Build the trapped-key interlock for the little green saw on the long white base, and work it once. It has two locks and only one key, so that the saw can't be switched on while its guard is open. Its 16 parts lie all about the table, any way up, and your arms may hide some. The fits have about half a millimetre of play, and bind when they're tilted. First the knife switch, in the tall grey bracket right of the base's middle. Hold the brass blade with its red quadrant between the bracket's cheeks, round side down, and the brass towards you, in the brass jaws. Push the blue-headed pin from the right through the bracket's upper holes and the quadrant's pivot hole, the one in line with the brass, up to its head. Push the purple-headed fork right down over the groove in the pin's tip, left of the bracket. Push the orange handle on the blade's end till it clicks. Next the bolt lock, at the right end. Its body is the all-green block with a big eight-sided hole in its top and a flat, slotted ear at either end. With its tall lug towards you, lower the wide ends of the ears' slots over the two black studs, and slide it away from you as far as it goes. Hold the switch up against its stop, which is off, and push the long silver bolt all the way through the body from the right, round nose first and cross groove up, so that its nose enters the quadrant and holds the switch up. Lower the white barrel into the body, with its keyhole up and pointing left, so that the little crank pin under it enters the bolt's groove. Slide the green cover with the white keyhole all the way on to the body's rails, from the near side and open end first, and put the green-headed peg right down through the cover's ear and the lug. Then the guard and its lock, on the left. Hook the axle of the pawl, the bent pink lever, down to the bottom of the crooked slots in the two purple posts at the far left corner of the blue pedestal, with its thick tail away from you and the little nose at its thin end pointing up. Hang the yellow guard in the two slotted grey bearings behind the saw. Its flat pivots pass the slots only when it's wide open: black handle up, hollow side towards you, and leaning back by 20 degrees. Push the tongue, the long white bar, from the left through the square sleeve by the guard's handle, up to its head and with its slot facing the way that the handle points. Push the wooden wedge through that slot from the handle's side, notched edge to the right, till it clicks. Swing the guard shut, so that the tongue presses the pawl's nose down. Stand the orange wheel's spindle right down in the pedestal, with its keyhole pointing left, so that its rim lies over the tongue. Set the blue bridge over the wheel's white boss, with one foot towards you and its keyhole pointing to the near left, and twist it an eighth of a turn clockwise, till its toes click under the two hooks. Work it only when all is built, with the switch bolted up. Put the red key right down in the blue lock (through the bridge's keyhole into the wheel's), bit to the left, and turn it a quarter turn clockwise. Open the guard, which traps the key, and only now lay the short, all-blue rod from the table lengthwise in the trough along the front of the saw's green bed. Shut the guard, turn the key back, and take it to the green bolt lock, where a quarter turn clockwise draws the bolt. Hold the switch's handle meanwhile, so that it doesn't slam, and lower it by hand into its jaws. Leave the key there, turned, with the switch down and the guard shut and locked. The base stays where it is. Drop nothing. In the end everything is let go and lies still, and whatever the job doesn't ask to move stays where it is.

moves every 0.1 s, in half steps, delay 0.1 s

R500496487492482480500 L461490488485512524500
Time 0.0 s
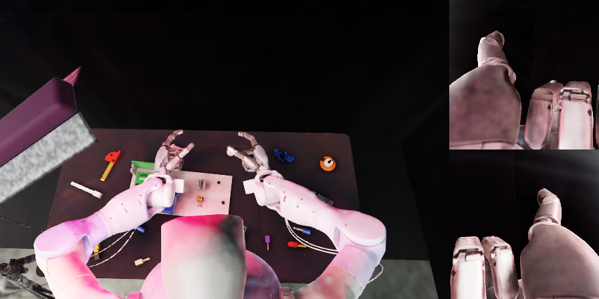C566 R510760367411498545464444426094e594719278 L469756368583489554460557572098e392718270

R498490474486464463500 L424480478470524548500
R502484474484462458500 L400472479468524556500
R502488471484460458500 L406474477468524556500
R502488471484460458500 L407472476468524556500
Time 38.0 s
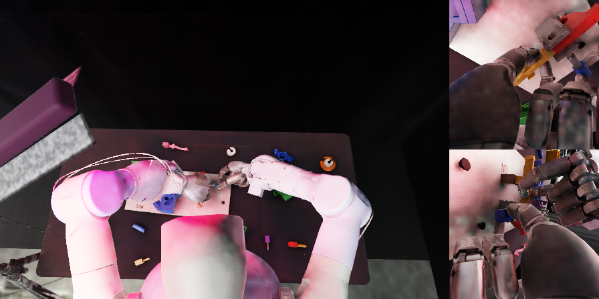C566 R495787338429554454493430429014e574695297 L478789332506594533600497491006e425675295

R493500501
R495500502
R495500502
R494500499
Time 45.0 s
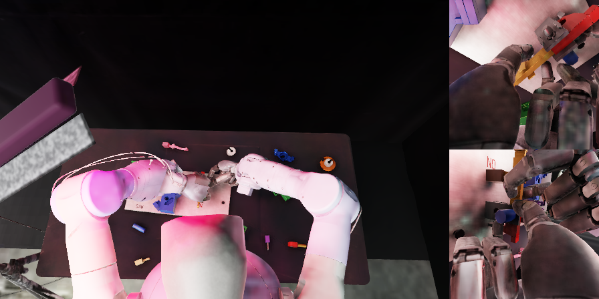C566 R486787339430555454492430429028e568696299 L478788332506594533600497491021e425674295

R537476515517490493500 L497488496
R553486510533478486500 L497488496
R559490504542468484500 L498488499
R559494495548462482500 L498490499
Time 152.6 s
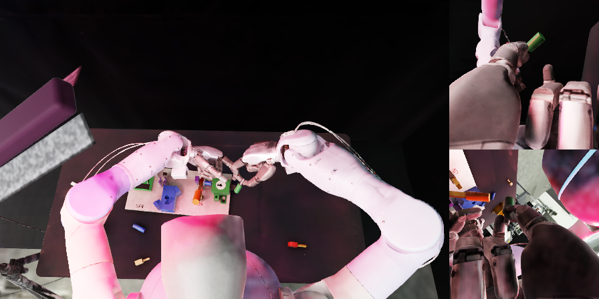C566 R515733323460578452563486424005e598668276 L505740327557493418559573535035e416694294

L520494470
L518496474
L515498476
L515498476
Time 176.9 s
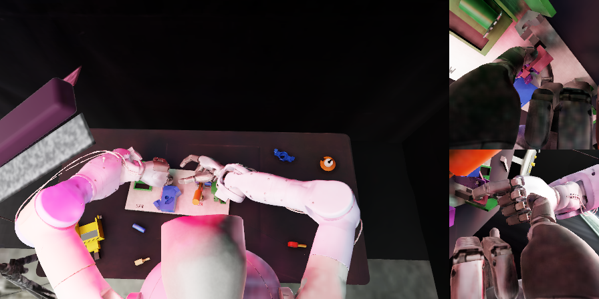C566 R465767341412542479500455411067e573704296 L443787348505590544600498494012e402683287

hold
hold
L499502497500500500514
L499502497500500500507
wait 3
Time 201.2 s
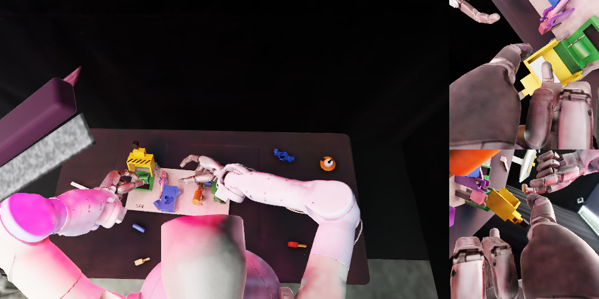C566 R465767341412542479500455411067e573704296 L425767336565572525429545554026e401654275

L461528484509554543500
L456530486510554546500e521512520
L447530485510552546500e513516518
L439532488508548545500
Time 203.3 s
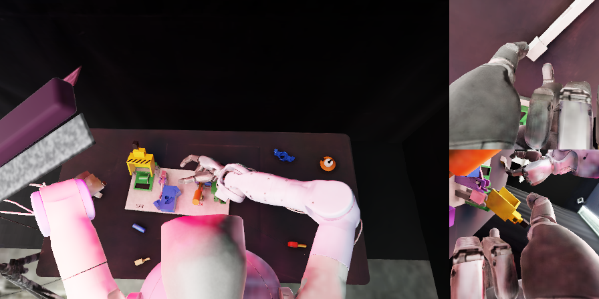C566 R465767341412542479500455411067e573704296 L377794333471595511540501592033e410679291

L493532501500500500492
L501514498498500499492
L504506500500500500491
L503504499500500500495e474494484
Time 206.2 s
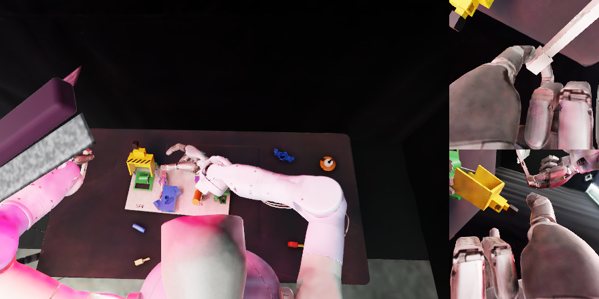C566 R452755349408537490488448416067e564703299 L382753358529591529413513548016e383662260

R478492511495506502500 L495450531506452451490
R478492511495506502500 L493458530504454450490e500502500
R478492511497508501500 L492472528502454449490e506500510
R478492511497508501500 L495480527502456449490
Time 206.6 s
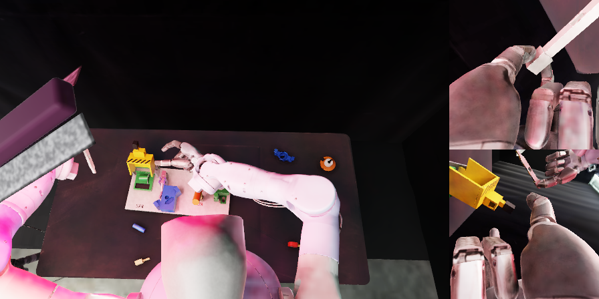C566 R447753352407535494484445418067e560703300 L381743364548575546413546516016e381664258

R478494511496506503500 L497498523501456446490
R478496511496506503500 L499512520499456445490
R478498511495508502500 L501530514495456445490e506520523
R476498512495508502500 L504544514494456447490e508522527
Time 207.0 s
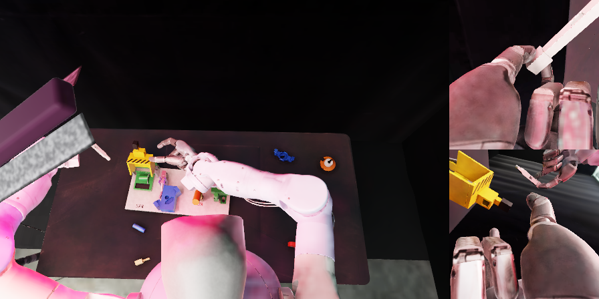C566 R443752355406534498481443420067e555704301 L381743369556553564438578490016e380670261

R476500512496508503500 L510564507492456451490
R478500511496508503500 L513582498489456449490
R478500511495508502500 L514596487487456452490
R476500512495508502500 L516604479485458456490
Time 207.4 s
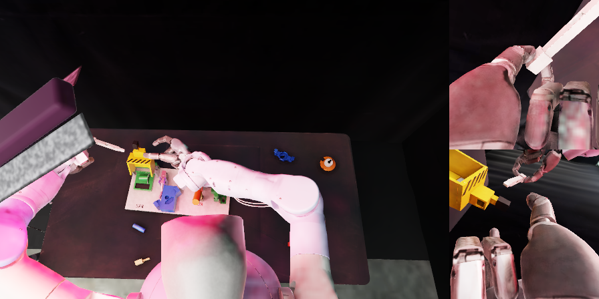C566 R438752357405533503477440424067e550706301 L384757370549537579479593470016e381677265

R486500506 L510560485492476477490
L502516496497494496490
hold
hold
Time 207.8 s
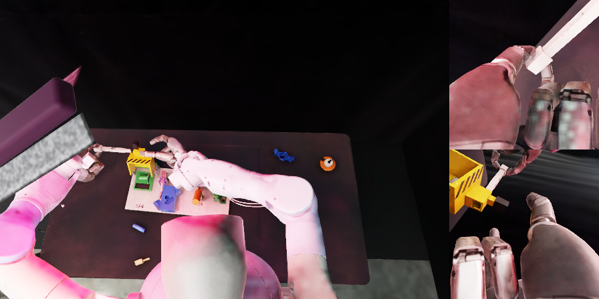C566 R436752358405532505475438425067e547706301 L385767368543534584497593463016e381683267

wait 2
L509496496501500503490
L515494492504500505490
L507496495
hold
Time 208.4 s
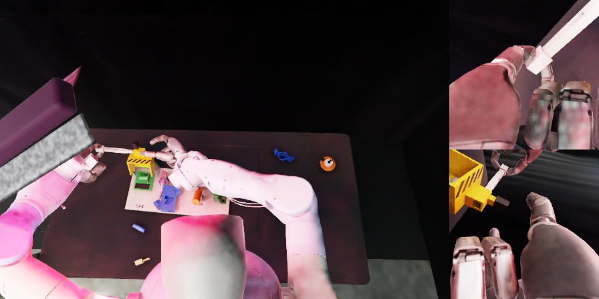C566 R436752358405532505475438425067e547706301 L387767367542534584496593465016e380682265

hold
hold
L502498501
L504498502
L506498501
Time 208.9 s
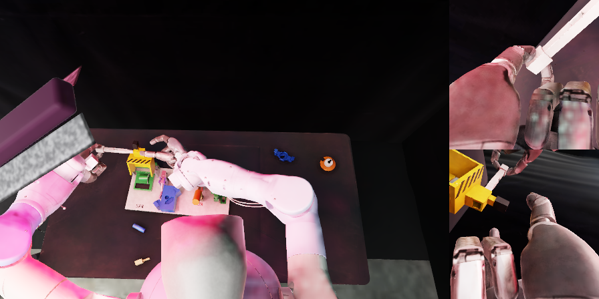C566 R436752358405532505475438425067e547706301 L387767367542534584496594465016e380682265

L506498501
L507500499
L507500499
L507500499
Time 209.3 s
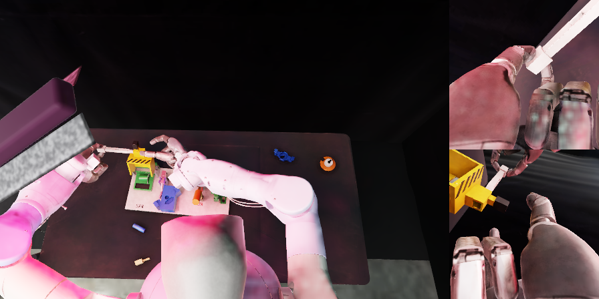C566 R436752358405532505475438425067e547706301 L389767367542534584495594465016e380682265

L507500499
L507500499
L505500498
L505500498
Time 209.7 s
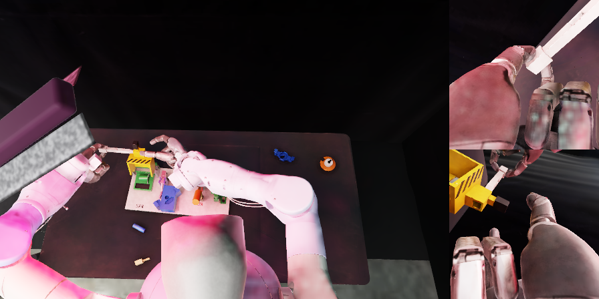C566 R436752358405532505475438425067e547706301 L390767367542534584495594465016e380682265

L506500501e506492506
L506500501e505490507
L507498499
L507500499
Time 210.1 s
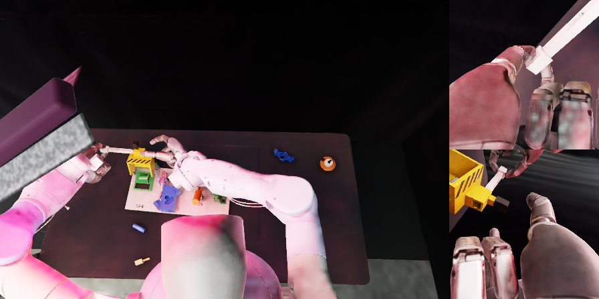C566 R436752358405532505475438425067e547706301 L392767367542534584496594465016e381681266

L507500499
L507500499
L505500498
L507500499
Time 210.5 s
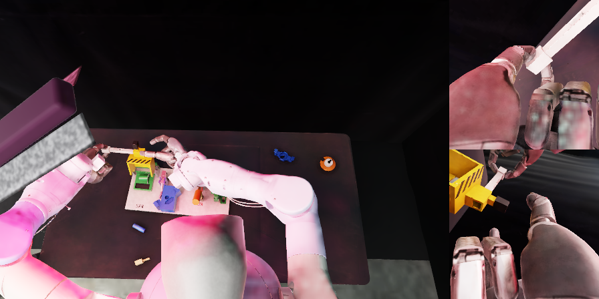C566 R436752358405532505475438425067e547706301 L393767366542534584495594465016e381680266

L507500499
L507500499
L507500499
L507500499
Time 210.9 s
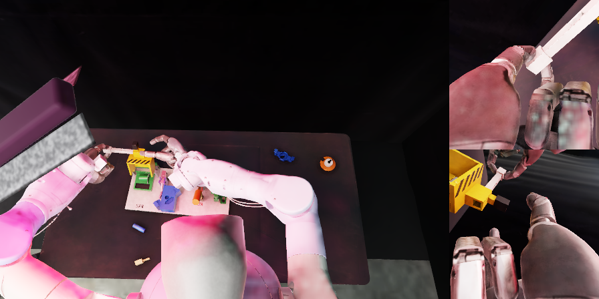C566 R436752358405532505475438425067e547706301 L394767366542534584496594465016e381680266

L507500499
L506500501
L506500501
L507500499
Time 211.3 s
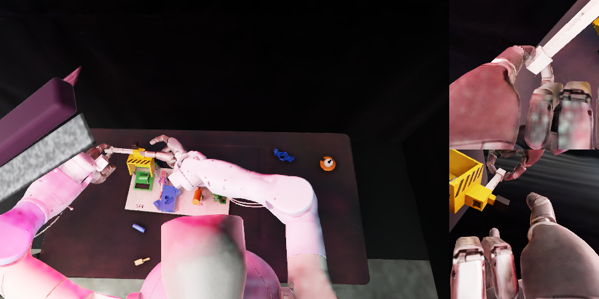C566 R436752358405532505475438425067e547706301 L396767366542534584496594465016e381680266

L508500497
L504500500
L504500500
L505500498
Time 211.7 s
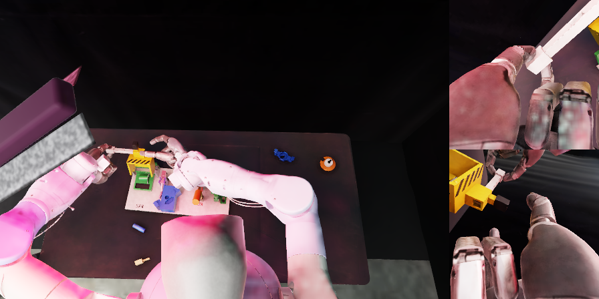C566 R436752358405532505475438425067e547706301 L397767366542534584495594465016e381680266

L507500499
L507500499
L507500499
L505500498
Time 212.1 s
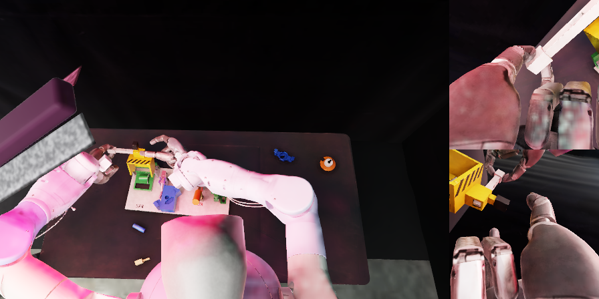C566 R436752358405532505475438425067e547706301 L398767366542534584496594465016e381680266

L507500499
hold
hold
hold
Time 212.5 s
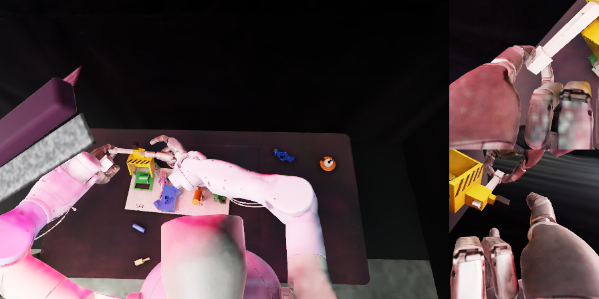C566 R436752358405532505475438425067e547706301 L399767366542534584496594465016e381680266

hold
L500500500500500500514
L500500500500500500507
L500500500500500500505
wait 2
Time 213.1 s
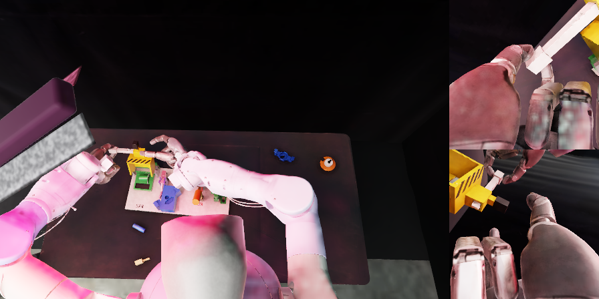C566 R436752358405532505475438425067e547706301 L399767366542534584496594465020e381680266

hold
L501500498500500500511
L502498496500500500511
L482498500500500500506
L464500504
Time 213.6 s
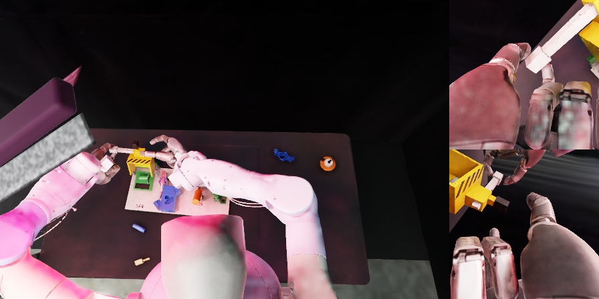C566 R436752358405532505475438425067e547706301 L399766366542534584496594465029e381680266

L458500503
L458502503
L471510507495500502495
L487518511488500501495
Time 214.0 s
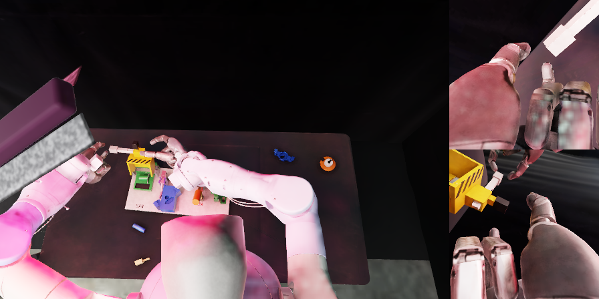C566 R436752358405532505475438425067e547706301 L391767367542534584495593464029e381680266

L500524513484500501489
L506528514484500501491
L507518508491500500488
L506506501497500501492
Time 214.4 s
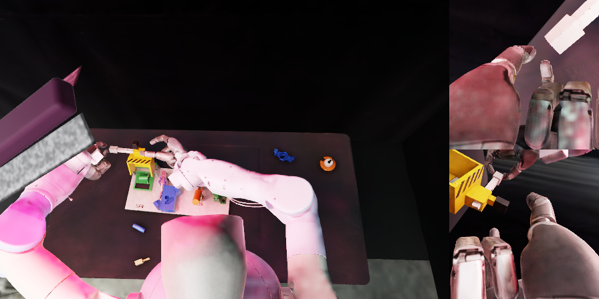C566 R436752358405532505475438425067e547706301 L390771369542542581495589455012e385682272

L503500499
L504498500500500500505
hold
Le506494506
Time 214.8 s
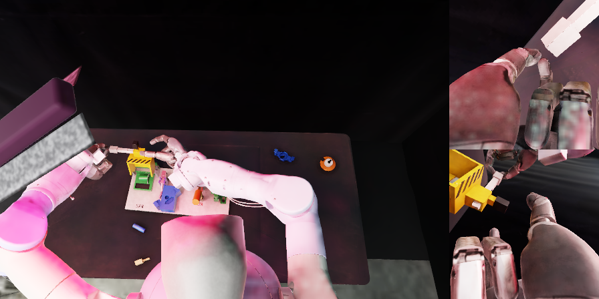C566 R436752358405532505475438425067e547706301 L391771369541543580495589455003e386682273

Le506494506
hold
hold
hold
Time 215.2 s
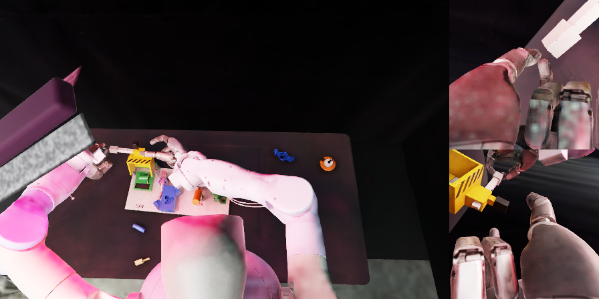C566 R436752358405532505475438425067e547706301 L391771370541543580495589455003e387681273

hold
hold
hold
L502500501
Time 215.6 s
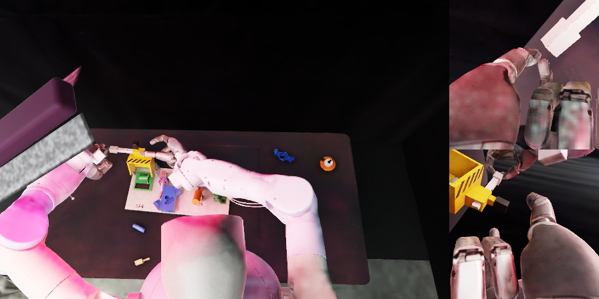C566 R436752358405532505475438425067e547706301 L391771369541543580495589455003e387681274

L504500500
L507500499
L507500499
L506500501
L506498501
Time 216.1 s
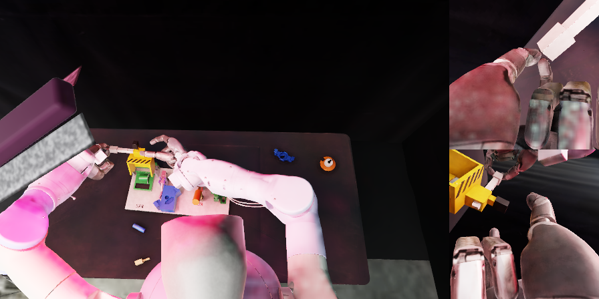C566 R436752358405532505475438425067e547706301 L393771369541543580495589455003e387681274

L507498499
L507498499
L505500498e508490506
L507500499e508490506
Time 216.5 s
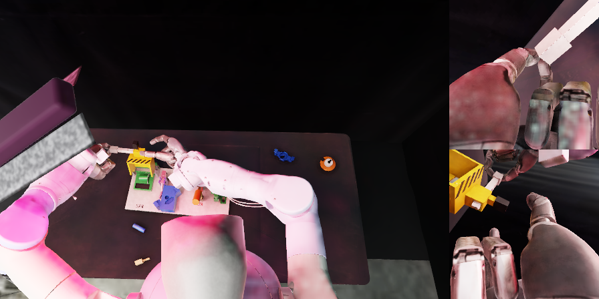C566 R436752358405532505475438425067e547706301 L394771369541543580495589455003e387680274

L506498501
L504500500
L507500499
L508498497
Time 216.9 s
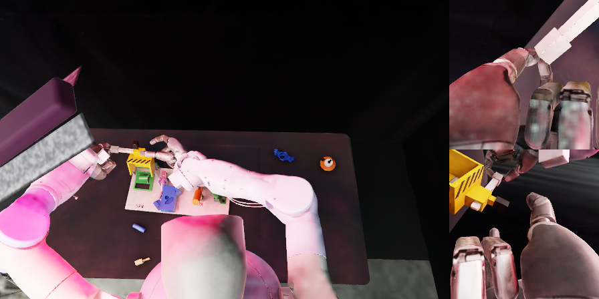C566 R436752358405532505475438425067e547706301 L395771369541543580495589455003e388679274

L500500500
L500500500
hold
hold
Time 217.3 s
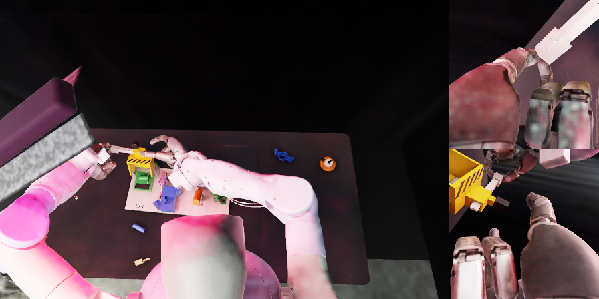C566 R436752358405532505475438425067e547706301 L395771369541543580495589455003e388679274

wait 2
L494502499
L487506500499502502500
L491504500
hold
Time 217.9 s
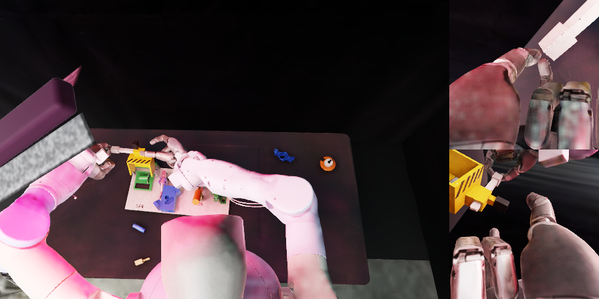C566 R436752358405532505475438425067e547706301 L394771369542544580494589455003e388679275

hold
hold
L504500500
L507500499
L507498499
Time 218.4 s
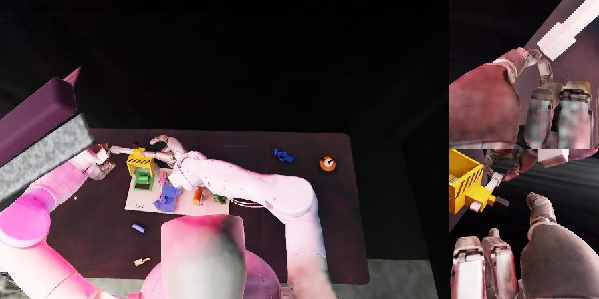C566 R436752358405532505475438425067e547706301 L394771369542544580494589454003e388679275

L506498501
L504498500
L507500499
L507500499
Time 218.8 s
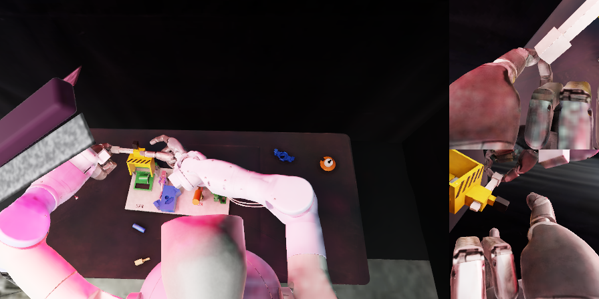C566 R436752358405532505475438425067e547706301 L395771369542544580494589455003e388679275

L507498499
L510498498
L510500498
L507500499e506492506
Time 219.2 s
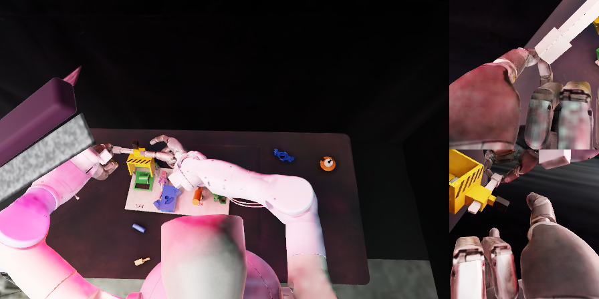C566 R436752358405532505475438425067e547706301 L397771369542544580494589455003e388678275

L507498499e508490506
L509498500
L507498499
L507498499
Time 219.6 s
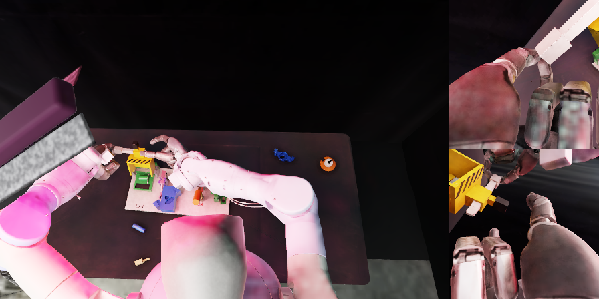C566 R436752358405532505475438425067e547706301 L398771369542544580494589454003e389677275

L507498499
L507498499
L507498499
L506500501
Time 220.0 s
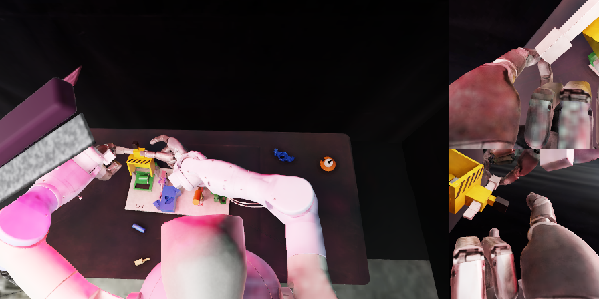C566 R436752358405532505475438425067e547706301 L400770368542544580494589454003e389677275

L506500501
L507498499
L508498497
L507498499
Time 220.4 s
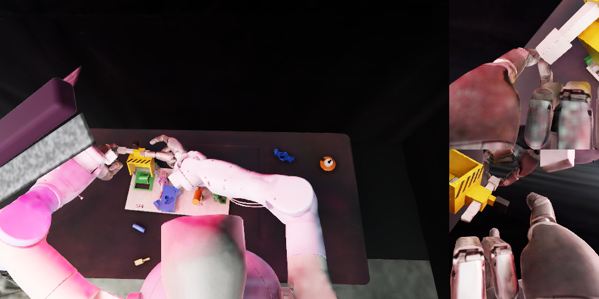C566 R436752358405532505475438425067e547706301 L402770368542544580494589454003e389677275

L504498500
L504498500
L507500499
L507500499
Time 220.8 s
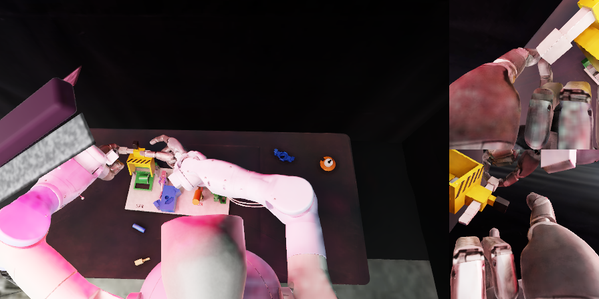C566 R436752358405532505475438425067e547706301 L403770368542544580494589454003e389676275

L507498499
L507498499
L507498499
L507498499
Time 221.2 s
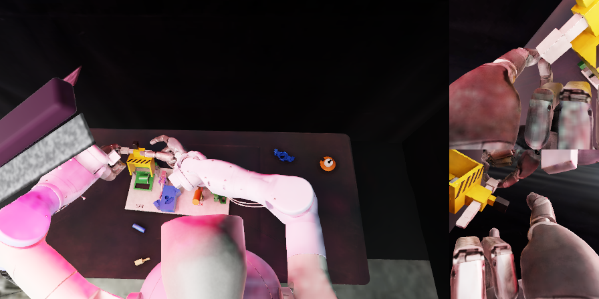C566 R436752358405532505475438425067e547706301 L404770368542544580494589454003e389676275

L506498501
L506498501
L507498499
L507498499
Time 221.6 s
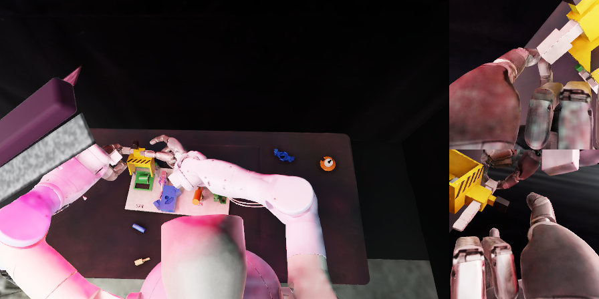C566 R436752358405532505475438425067e547706301 L406770368542544580494589454003e389676275

L507500499
L507500499
L507498499
L507498499
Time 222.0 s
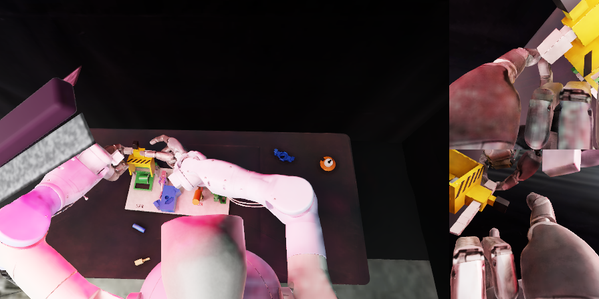C566 R436752358405532505475438425067e547706301 L407770367542544580494589454003e389676275

L507498499
hold
hold
hold
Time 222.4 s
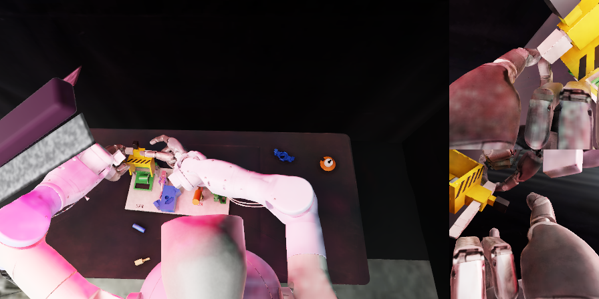C566 R436752358405532505475438425067e547706301 L408769367542544580494589454003e389675275

hold
L488490493
L478482486
L467486460499510511505
L461492437499524520505
L475510419507540529505
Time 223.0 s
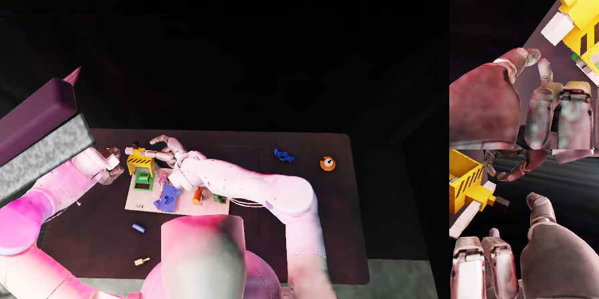C566 R436752358405532505475438425067e547706301 L403767361544546577486588455004e386672270

L491526409514550534500
L511528411520554531507
L524524420526556527506
L530516421531554528507e474506450
